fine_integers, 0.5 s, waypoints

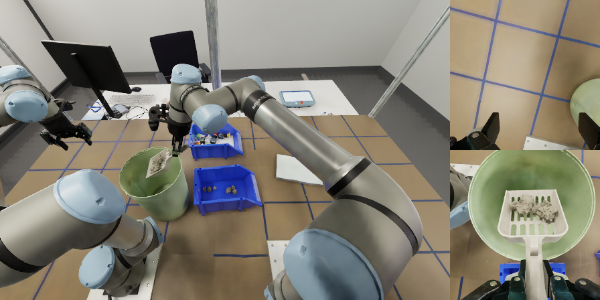R 340 127 403, -4 31 -95, 100 9 -1, 21. L 399 543 379, 0 0 -100, 25 -97 0, 88. Camera -100 -70 917, 65 2 -76, -1 -100 -3
34013,12727,40279,-19455,-21275,-2994,2134,39904,54281,37885,-31143,-3979,-17,8758

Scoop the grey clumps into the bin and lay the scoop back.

33797,14148,36758,-20868,-22785,-497,39,39848,54305,37905,-31141,-3971,-17,8760
